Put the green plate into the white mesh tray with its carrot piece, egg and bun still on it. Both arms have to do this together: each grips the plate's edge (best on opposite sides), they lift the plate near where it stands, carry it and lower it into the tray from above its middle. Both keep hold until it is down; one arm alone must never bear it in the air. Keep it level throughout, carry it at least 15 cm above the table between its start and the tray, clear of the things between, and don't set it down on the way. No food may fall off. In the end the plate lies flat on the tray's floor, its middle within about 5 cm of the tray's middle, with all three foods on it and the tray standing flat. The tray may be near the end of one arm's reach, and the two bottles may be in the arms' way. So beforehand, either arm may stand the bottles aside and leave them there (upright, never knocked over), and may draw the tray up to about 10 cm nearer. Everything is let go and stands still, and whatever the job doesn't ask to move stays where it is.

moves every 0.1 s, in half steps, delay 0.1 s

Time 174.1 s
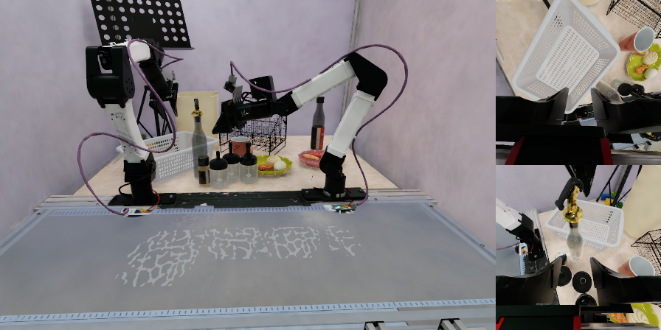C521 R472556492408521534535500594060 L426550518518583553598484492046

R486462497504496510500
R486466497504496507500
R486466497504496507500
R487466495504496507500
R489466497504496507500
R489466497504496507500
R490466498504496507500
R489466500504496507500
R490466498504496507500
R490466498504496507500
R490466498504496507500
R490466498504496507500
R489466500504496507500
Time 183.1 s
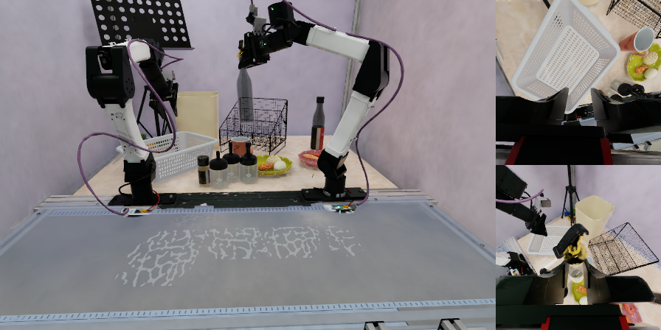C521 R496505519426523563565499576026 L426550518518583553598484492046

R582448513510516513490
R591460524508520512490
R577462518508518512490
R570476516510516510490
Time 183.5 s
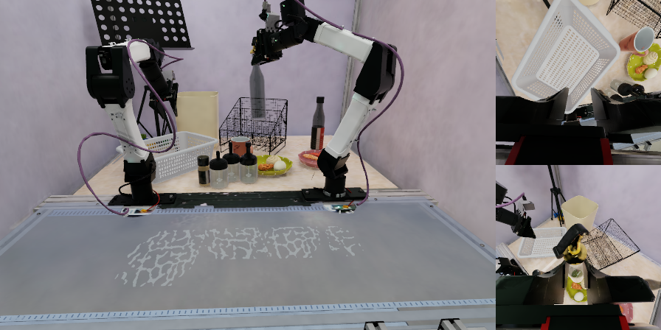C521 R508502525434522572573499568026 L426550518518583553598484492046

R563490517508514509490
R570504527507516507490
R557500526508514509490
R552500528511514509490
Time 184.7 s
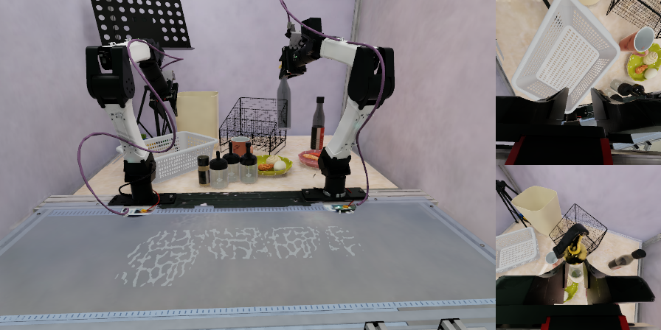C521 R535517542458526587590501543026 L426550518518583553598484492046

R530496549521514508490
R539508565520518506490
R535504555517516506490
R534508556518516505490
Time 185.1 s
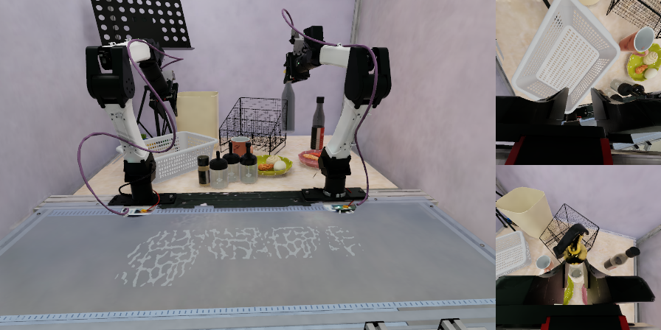C521 R540522549465525590593501536026 L426550518518583553598484492046

R532506557518516505490
R539512565521520505490
R534504556518516505490
R537508556518518505490
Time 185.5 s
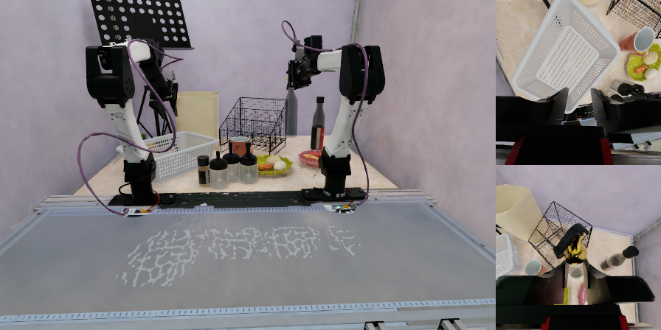C521 R545529557470525592595501530026 L426550518518583553598484492046

R537506556520520503490
R539508565521522505490
R543522569520524503490
R545530568518524505490
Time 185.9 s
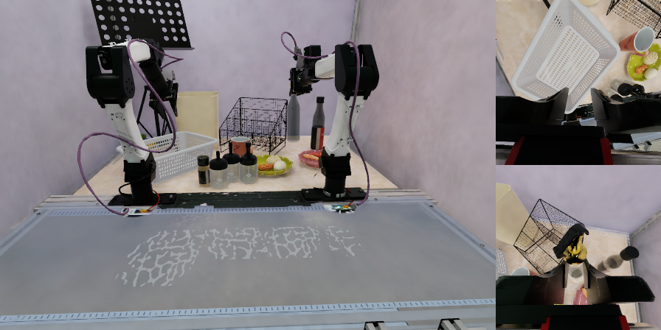C521 R549536565477525594597500524026 L426550518518583553598484492046

R540516553521522505490
R533510543521518505490
R526500533522516506490
R522494529522514506490
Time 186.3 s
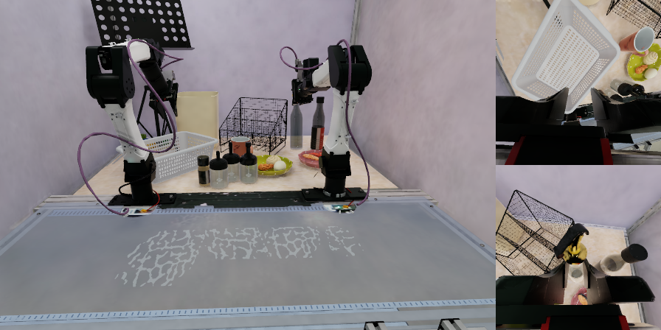C521 R553547572484527595599499517026 L426550518518583553598484492046

R519486520522512506490
R515488513520510506490
R514486509520508506490
R513486507520508506490
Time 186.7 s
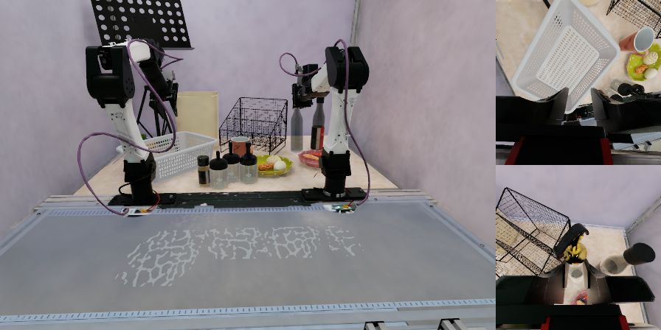C521 R555551575487525596599498514026 L426550518518583553598484492046

R513490507517508506490
R513488505517508506490
R513494505514508506490
R513500502511508506490
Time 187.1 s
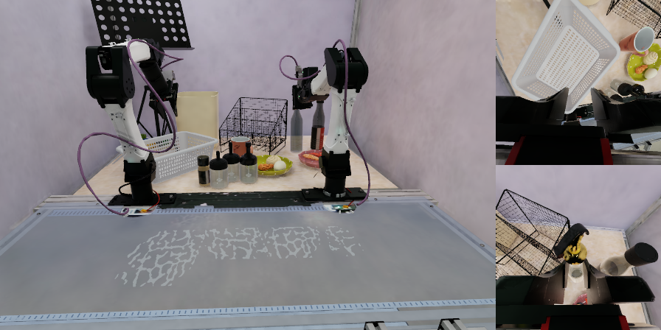C521 R555552576487521597599498514026 L426550518518583553598484492046

R511506500508508506490
R513506499507506504490
R511506497506506506490
R511506497504506504490
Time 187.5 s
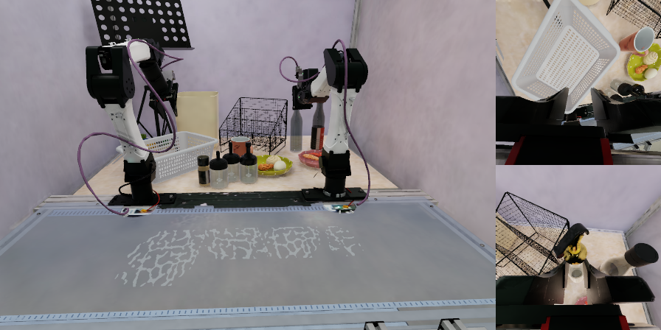C521 R555552576487518597599498513026 L426550518518583553598484492046

R510506496503506506490
R510506496503506506490
R510506496503506506490
R510506496503506506490
R510506496503506506490
R509506495503506506490
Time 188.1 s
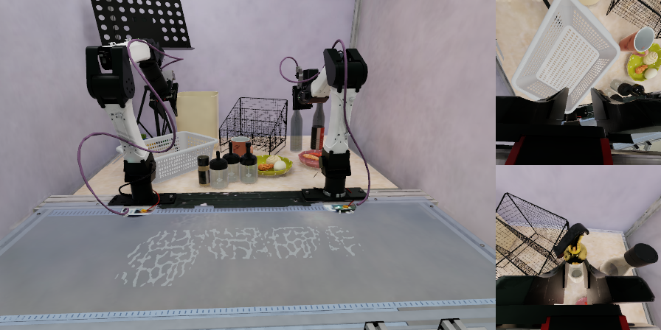C521 R555552576487518598599498513026 L426550518518583553598484492046

R509504495501506504490
R507504496
R506504494
R504504496
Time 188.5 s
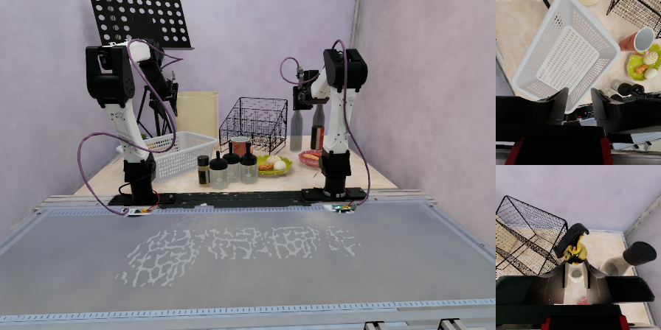C521 R556552576489516598599500512026 L426550518518583553598484492046

R504504496
R504504496
R504504496
R504504496
R504504496
R503506494
R503504494
R502504496
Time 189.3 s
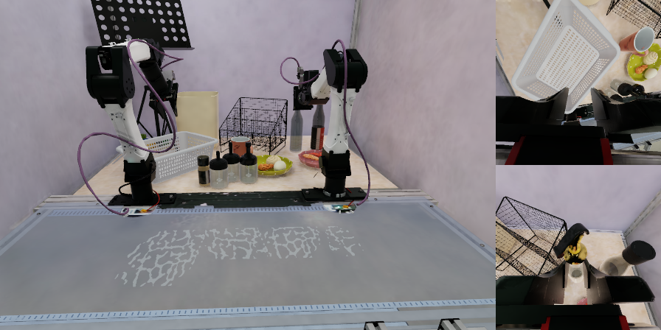C521 R556552576489516598599500511026 L426550518518583553598484492046

R502504496
R502504496
R502504496
R502504496
R502504496
R502504496499500499530 L500500500500500500510
R502504496499500499530 L500500500500500500510
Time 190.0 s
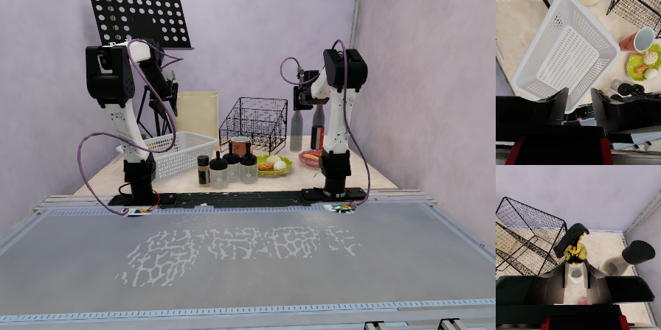C521 R556552576490516598599500511026 L426550518518583553598484492047

R500504494499500499528 L500500500500500500507
hold
R497496497
R497496497
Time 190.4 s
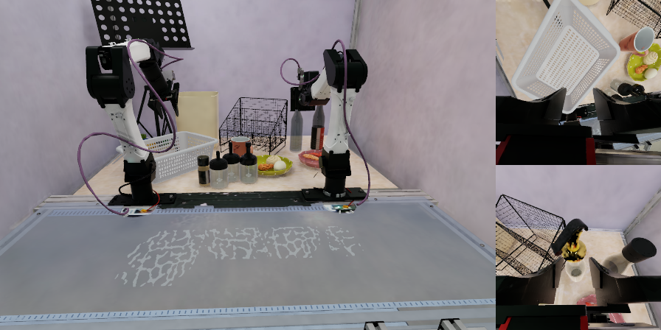C521 R557553576490517598600500510055 L426550518518583553598484492056

R497496497
R497496497
R497494497
R499494482 L520506501
R501494463 L537512501
R500498439497498500500 L562522502
R499498426496498501500 L581532503
R498506428491498503500 L578530506
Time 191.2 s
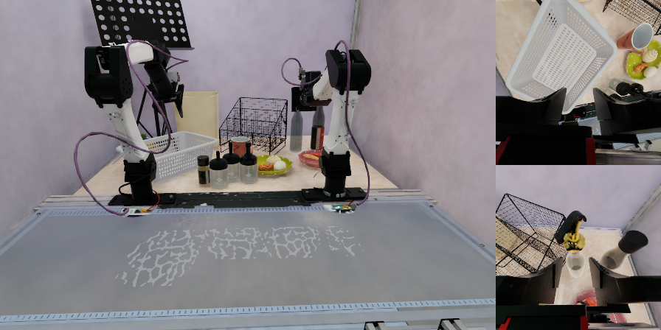C521 R557552570490515598600500510055 L432552517519584552598485490056

R488528426482498504500 L578530512504492499500
R482548426472498508500 L577530518504488499500
R475566422463498508500 L583534521504488499500
R476560440467498506500 L559528518503488500500
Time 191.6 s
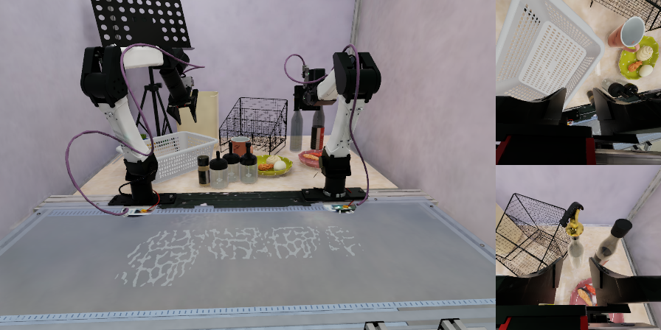C521 R558551559491517598600502509055 L445556516520584551598485488056

R472564441466498508500 L559528518504488499500
R473570440462500509500 L563528517504488499500
R468580428457500510500 L579534516506490500500
R475564441463500508500 L566530512503494500500
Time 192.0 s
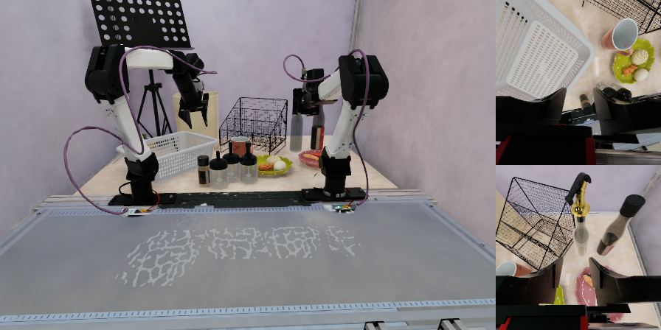C521 R554556551489527596599507509055 L454560517519584552598485489056

R476564440463502508500 L563532514504490499500
R479568437460504507500 L562530516506490500500
R472572427457502507500 L579534516506490500500
R479560440464502506500 L566530512504494502500
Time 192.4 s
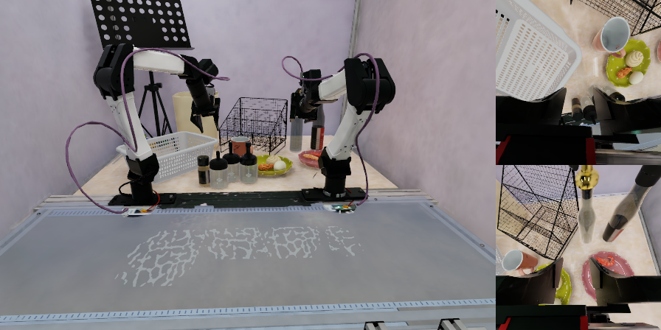C521 R551561543488539591599513508055 L465565518518584551598485490056

R480562436464504506500 L565526516504492499500
R481566433463506505500 L567518522510492496500
R474572423457504505500 L584518522511492495500
R482560437465504503500 L573512519510494496500
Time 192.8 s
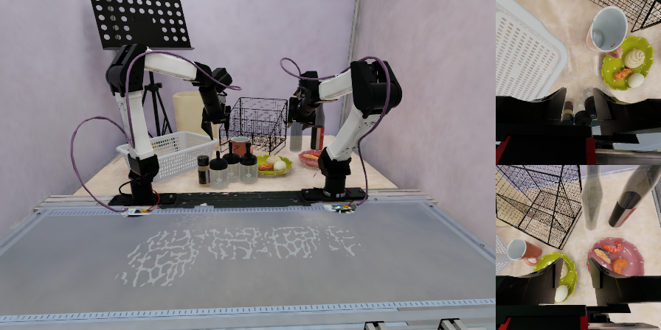C521 R547566535487549586598518505055 L474572518516585550599487491056

R486562436465506503500 L574512520509494495500
R488562435465508503500 L570510524511492495500
R482562432463506502500 L574512523511494495500
R485562437467506501500 L572520517510496496500
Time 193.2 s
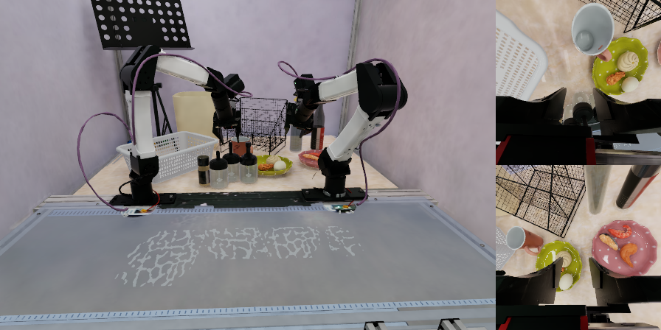C521 R544572528486559580598521501055 L484577519516585550599487491056

R491560447470506498500 L558520517507496496500
R498556455475506497500 L545514518510494496500
R500548462477504497500 L539506518510494496500
R501538469483504497500 L534500515510496496500
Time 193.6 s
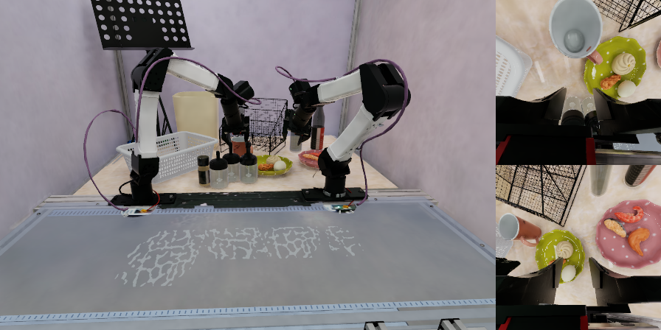C521 R542578522486566574597523497055 L490583519515585550599487491056

R501536475486502497500 L528500512509496495500
R501536480487502495500 L521502513507496496500
R502536484489500494500 L517506512509496497500
R500534486490500496500 L514512509507496499500
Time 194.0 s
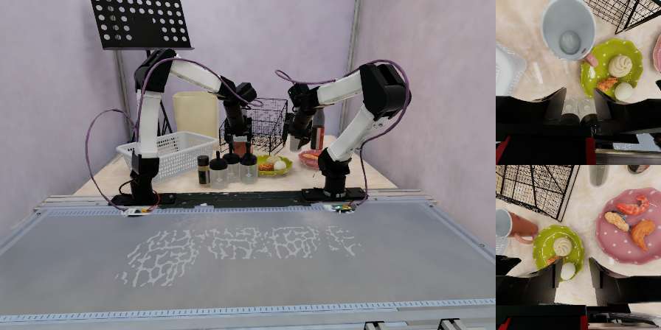C521 R542581519487569572597523495055 L493584520517584551599486491056

R499532490493500496500 L513518507506498500500
R497526491494500497500 L508518503
R496518496 L504518502
R496512498 L501514499
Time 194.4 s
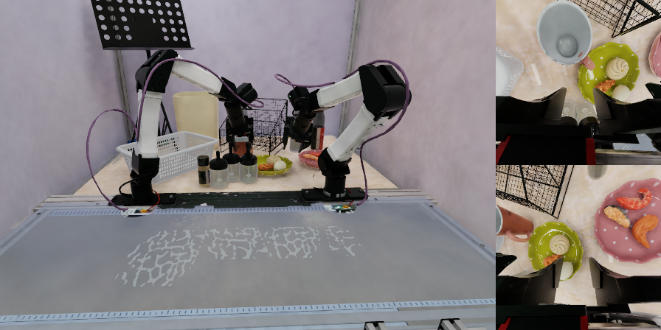C521 R542584518488570570597523494055 L495584521518583553598484492056

R496510498 L501512499
R496512496494498497500 L501512499
R497512494494498497500 L501512499
R497512494494498497500 L501512499
